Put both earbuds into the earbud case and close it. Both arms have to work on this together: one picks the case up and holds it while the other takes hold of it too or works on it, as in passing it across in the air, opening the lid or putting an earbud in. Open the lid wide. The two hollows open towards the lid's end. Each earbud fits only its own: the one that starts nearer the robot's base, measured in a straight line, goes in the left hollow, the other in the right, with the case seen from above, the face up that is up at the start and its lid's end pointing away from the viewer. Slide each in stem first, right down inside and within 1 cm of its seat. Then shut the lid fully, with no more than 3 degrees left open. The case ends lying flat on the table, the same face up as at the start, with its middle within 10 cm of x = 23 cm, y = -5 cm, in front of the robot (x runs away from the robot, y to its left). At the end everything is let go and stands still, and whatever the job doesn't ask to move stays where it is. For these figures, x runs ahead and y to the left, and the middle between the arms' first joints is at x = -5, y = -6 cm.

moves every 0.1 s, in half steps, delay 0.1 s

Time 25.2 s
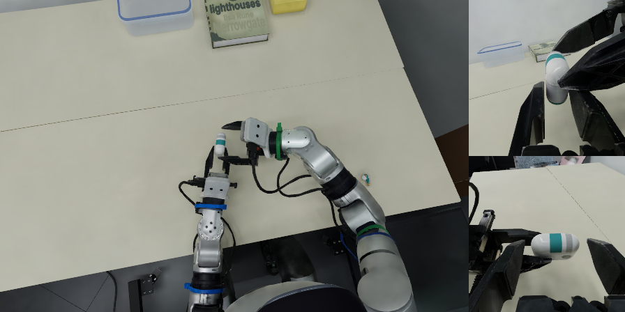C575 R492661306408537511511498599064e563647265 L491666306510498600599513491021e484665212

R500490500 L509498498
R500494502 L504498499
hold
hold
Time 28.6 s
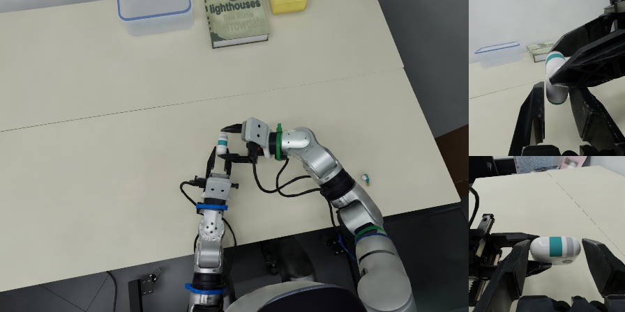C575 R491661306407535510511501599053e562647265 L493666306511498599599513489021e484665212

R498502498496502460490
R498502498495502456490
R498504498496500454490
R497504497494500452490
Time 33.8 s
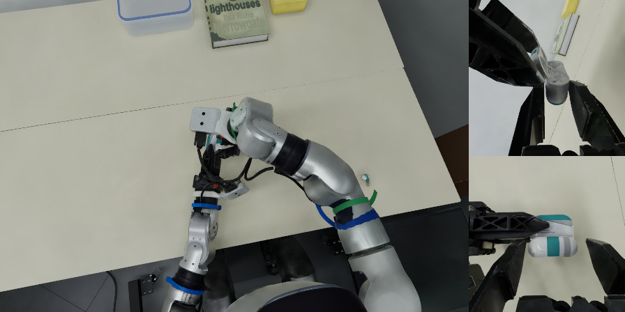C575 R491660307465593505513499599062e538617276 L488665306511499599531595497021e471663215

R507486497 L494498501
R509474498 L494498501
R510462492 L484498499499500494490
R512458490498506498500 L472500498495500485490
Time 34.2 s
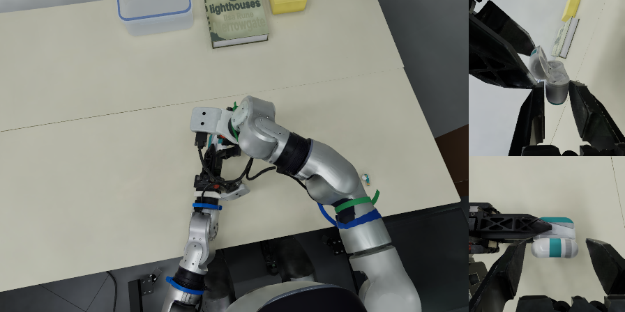C575 R491657306464593504511500599062e539616277 L490664306514498599531595498021e470663214

R519472486495514493500 L442502496488502463490
R518482481494520490500 L420504493481504447490
R511498470494524489493 L410500491478508432490
R504504462494526489493 L406496490477508426490
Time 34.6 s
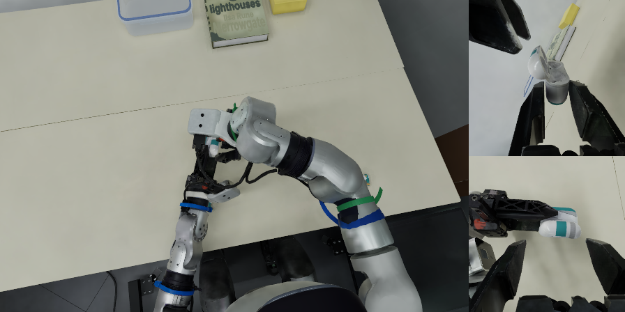C575 R492653302467594504514501599060e539613277 L485664305521501598549586489021e466662213

R497522448493530486486 L402498489478508424490
R496538442492534482486 L400496489478508422490
R490550422486534481486 L398496488478510422490
R488560415484536480490 L398490490478510422490
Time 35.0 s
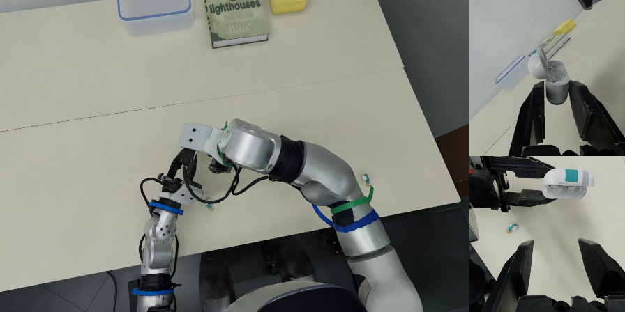C575 R489657295474596509529499596043e534612275 L473664303532504595578555471021e461659212

R486566421483534482494 L400490489479508426490
R487568436483532484500 L403490487479508428490
R489570457491528486500 L418494490482504443490
R493572466493526486500 L432496491487500456490
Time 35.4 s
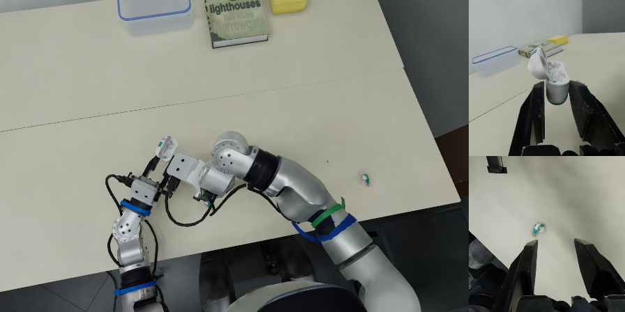C575 R484670281486599505545502589036e527621270 L461663302542500591589516458021e457657215

R496554481496520489500 L456498495493496476490
R502542492500514490500 L466498497496494489490
R510526500500508492500 L472496498497494495490
R512516501499502494500 L474496498497494495490
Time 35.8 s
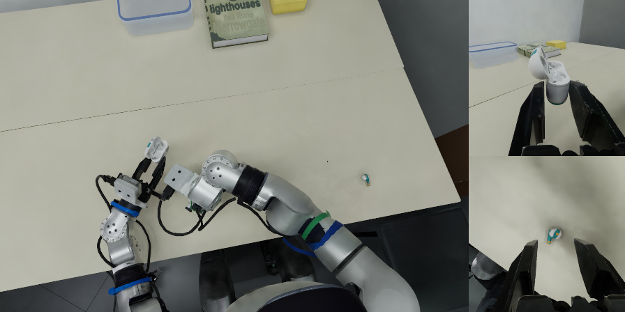C575 R482678276490599504555502584036e523626266 L458663301544498590590503456021e456656217

R514508503499500494500 L474496498497492495490
R512508503 L474494498499492496490
R512506503 L480496498498494498490
R512504503 L488498497
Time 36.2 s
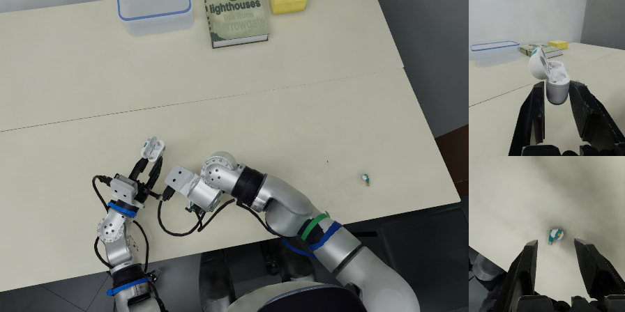C575 R482679276491600503556502583036e523626265 L456662301542498591591502458021e456655217

R510502502 L494502499
R506502499
hold
hold
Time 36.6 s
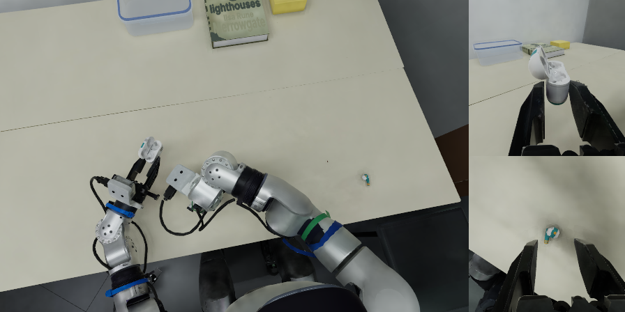C575 R483679277493600504555501583036e523626266 L455662301541499591591501459021e455655217

hold
hold
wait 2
R500504500500504500500
R500508498500508500500
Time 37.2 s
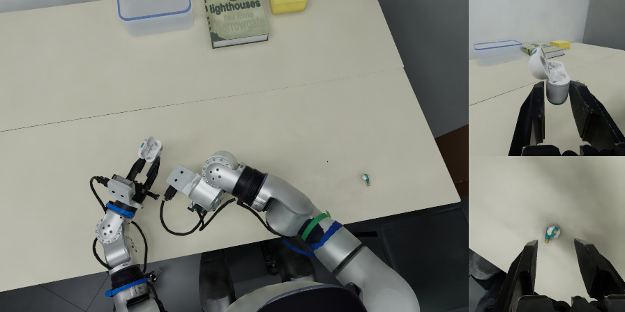C575 R484679276493600503556501583036e523627266 L455662301541498591591501459021e455655216

R500518498498518500500
R498522498498522500500
R496518499500520500500
R496516499500514500500
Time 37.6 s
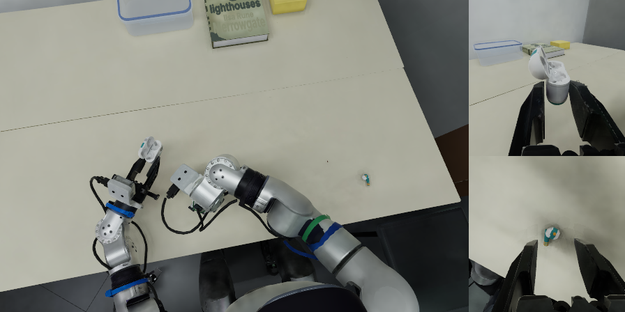C575 R484683276495600503563501578036e524630265 L455662301541498591591501459021e455655216

R497514497500510500500
R498516500500506500500e492512488
R500520500500506498500e492512488
R500512502
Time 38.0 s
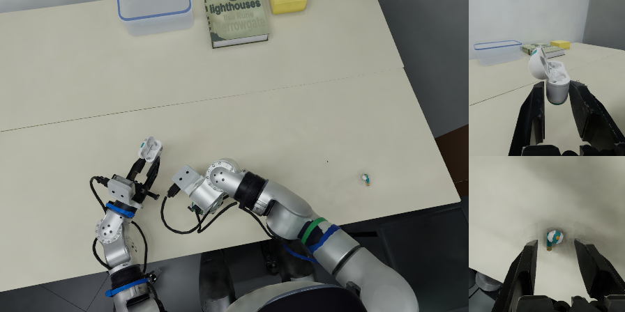C575 R484686276495600503567501574036e524631264 L455662301541498591591501459021e455655216

R503510507
R500510502
R500508502502500500495
R500504502502500498495
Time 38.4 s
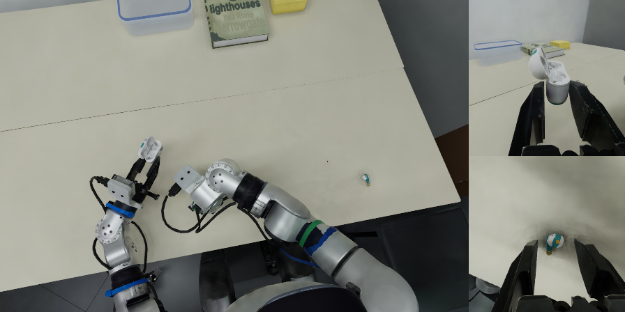C575 R484687276495600502569502572035e523632263 L455662301541498591591501459021e455655216

R498502502502498500490
R501500504502500498490
R500498502502498498490
R499498504504500499490
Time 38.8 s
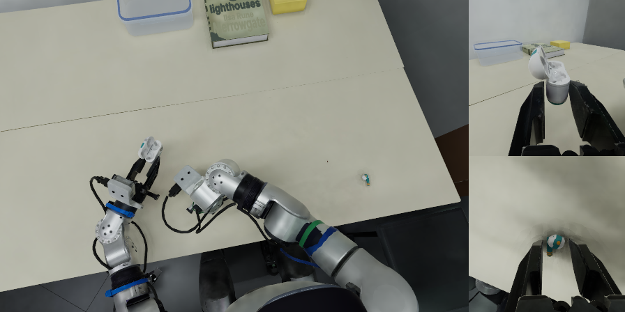C575 R484688276495600502569502573023e523632263 L455662301541498591591501459021e455655216

R499498504502500500490
R500500502502500500491
R498500498500500500495
R498500500500500500495
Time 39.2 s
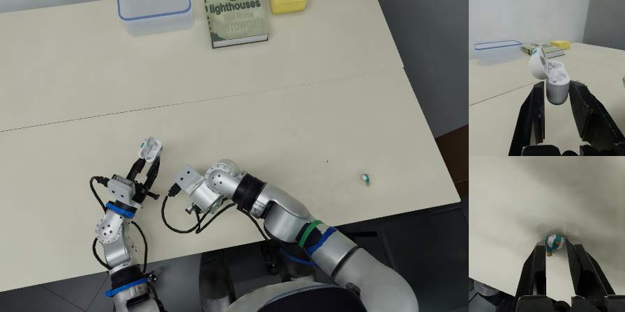C575 R484688276495600503569501573018e523632263 L455662301541498591591501459021e455655216

R500500500500500500495
R500500500500500500505
hold
hold
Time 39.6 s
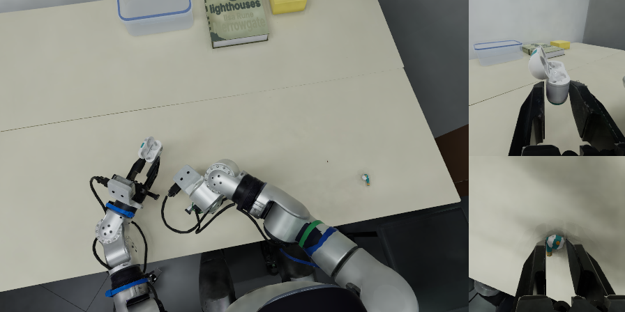C575 R484688276495600503569501573018e523632263 L455662301541498591591501459021e455655216

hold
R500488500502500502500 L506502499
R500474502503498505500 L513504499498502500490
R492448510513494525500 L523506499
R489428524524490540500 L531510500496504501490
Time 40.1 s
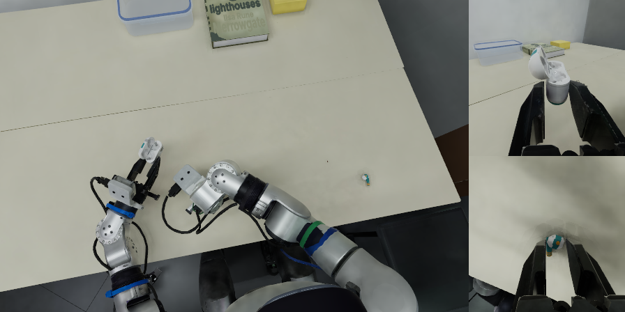C575 R484686277494600506568500573017e525635263 L455662301541499591591501459021e456656216

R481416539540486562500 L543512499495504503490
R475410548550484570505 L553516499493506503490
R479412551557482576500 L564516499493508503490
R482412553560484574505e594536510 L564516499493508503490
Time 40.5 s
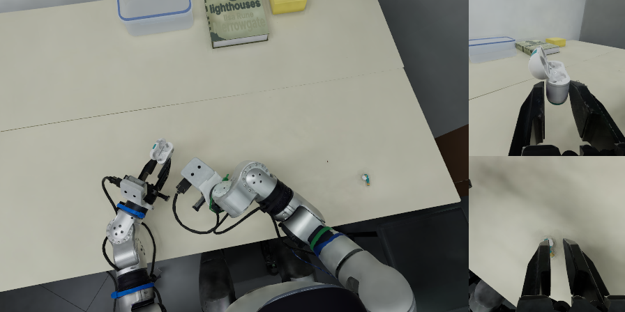C575 R482674283461589524562507578011e534645262 L462664300543501590590499457021e457656214

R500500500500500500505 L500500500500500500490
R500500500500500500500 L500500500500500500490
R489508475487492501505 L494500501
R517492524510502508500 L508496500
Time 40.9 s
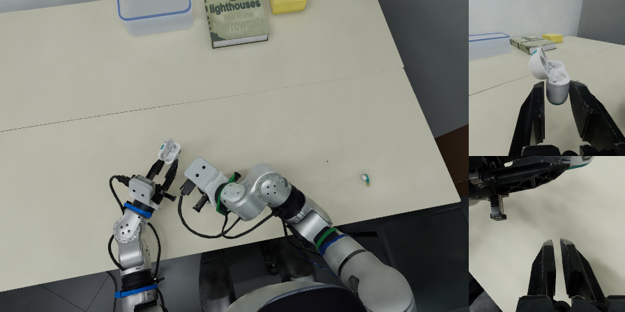C575 R482670286449580531560507580005e538648262 L465665300544504590590500456021e458657214

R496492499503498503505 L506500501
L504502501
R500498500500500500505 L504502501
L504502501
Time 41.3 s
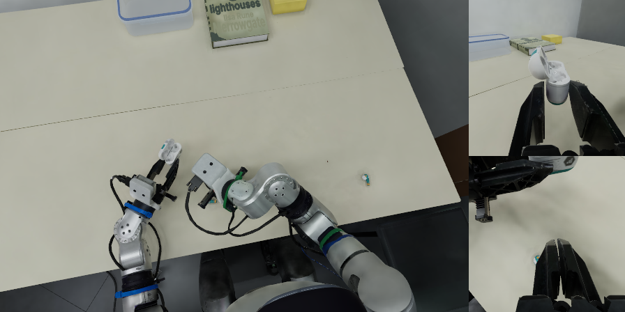C575 R483670287447578534560506580000e540649262 L465665300544503590590500456021e458657213

hold
hold
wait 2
R498500498498496498534 L495500497
R501502496497492493534 L489502494
